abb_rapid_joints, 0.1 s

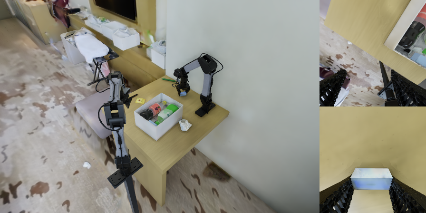R joints -1 94 52 -48 0 25, 256 -406 15, -1 0 -100, -45 -89 1, 64. L joints -36 105 112 -88 0 23, 293 190 220, 12 -9 -99, -86 -51 -6, 93. Camera -546 628 1040, 54 -51 -67, -68 -73 0
T_ROB_R: MoveAbsJ [-1.4,94.1,51.7,-48.1,-0.2,24.6], vmax, fine, tool0;
T_ROB_R: g_MoveTo 63.7;
T_ROB_L: MoveAbsJ [-35.7,104.8,112.2,-88.5,0.3,22.9], vmax, fine, tool0;
T_ROB_L: g_MoveTo 93.4;

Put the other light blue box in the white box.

T_ROB_R: MoveAbsJ [-1.7,91.4,55.9,-55.0,-0.6,24.2], vmax, fine, tool0;
T_ROB_R: g_MoveTo 61.3;
T_ROB_L: g_MoveTo 93.9;
